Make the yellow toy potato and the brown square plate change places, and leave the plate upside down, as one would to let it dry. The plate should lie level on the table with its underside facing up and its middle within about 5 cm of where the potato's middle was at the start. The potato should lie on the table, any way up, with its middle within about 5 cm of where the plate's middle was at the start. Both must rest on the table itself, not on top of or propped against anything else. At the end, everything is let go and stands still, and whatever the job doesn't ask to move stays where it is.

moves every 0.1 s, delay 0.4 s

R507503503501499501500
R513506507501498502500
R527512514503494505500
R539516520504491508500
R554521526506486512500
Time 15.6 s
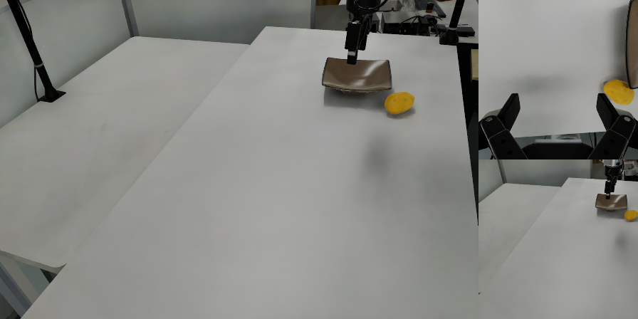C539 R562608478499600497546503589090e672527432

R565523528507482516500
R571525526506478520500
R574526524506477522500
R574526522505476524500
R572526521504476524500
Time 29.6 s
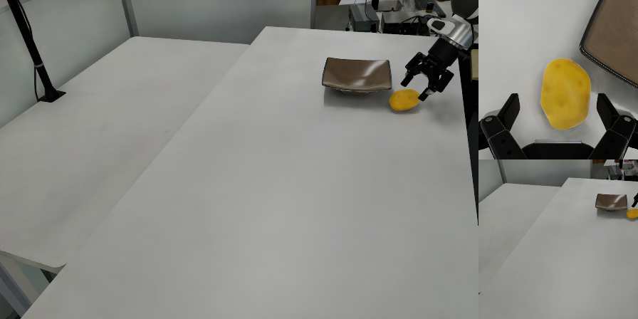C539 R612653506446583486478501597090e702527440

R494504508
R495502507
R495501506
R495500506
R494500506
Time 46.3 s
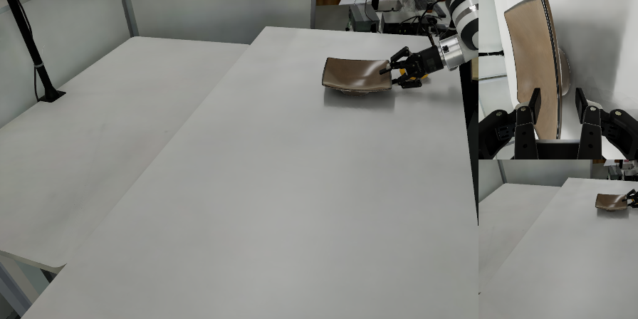C539 R601652535415548522547588488037e698533461

R501499499500500500492
R501499499500500500492
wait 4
R500491499
R500481499
R499467501499499498492
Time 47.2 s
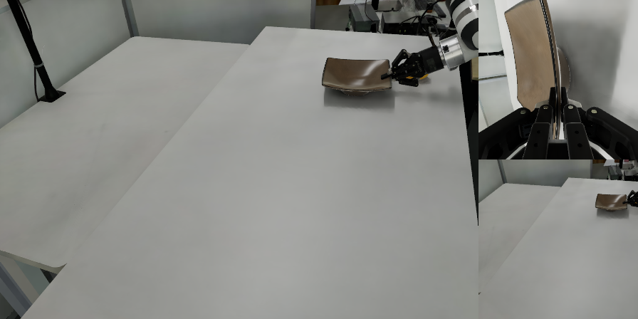C539 R601652535415548522547588488008e697533460

R498468498498497495492
R497465496496495489492e494487464
R497475495496495489492e508494480
R496471495496494487492
R495465502498495492492
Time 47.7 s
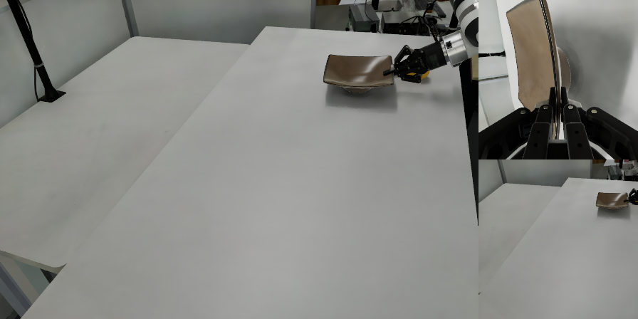C539 R602647535415548523547588488008e696531455

R496455504499494491492
R494454506500496494492
R496449503500494489492
R496446500500492485492
R496441497501490480492
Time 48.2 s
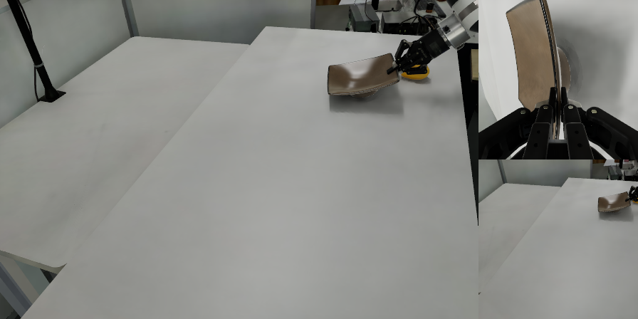C539 R604645530426566513565575488008e691527445

R496438496501489478492
R497436498503489477492
R497434499504489476492
R498432501506489476492
R497431502508488475492
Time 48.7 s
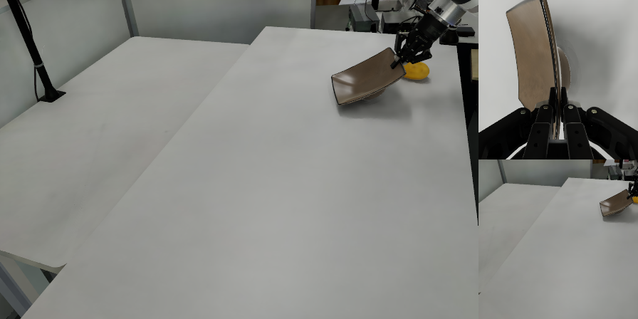C539 R605638526447585500584553494008e694526439

R497433504509488475492
R496435505510488474492
R496439506512488474492
R495441506513487474492
R493445505514487475492
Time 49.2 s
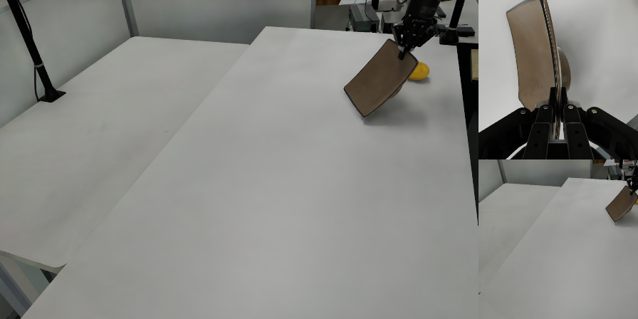C539 R608627519482598492598519510008e691525435

R492447504515486475492
R492452503516486475492
R492455502516486475492
R492460502517486476492
R492463501518486476492
